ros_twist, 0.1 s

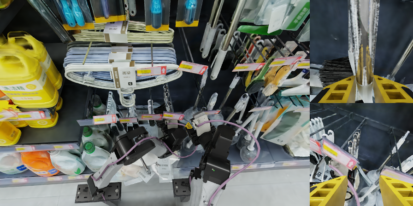R 192 -212 585, 91 21 -36, 31 -92 24, 43. L 345 -153 373, 99 -5 -12, -3 -98 20, 21. Camera -161 -26 1245, 57 -3 -82, -6 -100 0

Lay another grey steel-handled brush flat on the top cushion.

right_twist: {linear: {x: 0.000, y: 0.000, z: 0.000}, angular: {x: 0.00, y: 0.00, z: 0.00}}
right_gripper: {position: 0.044}
left_twist: {linear: {x: -0.075, y: 0.006, z: -0.001}, angular: {x: 0.06, y: 0.07, z: -0.07}}
left_gripper: {position: 0.000}
